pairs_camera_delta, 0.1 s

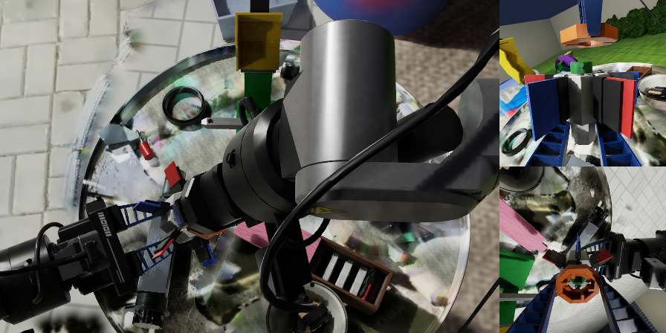R -46 47 622, -37 29 88, -84 31 -45, 56. L -92 71 714, 91 -34 25, 37 92 -12, 30. Camera 797, 0 -41 -91

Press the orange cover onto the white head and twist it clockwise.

R: position x=-3 y=-1 z=+6 rotation rx=+0.1 ry=+0.0 rz=+0.9 grip=-41 | L: position x=+0 y=+0 z=+0 grip=-30
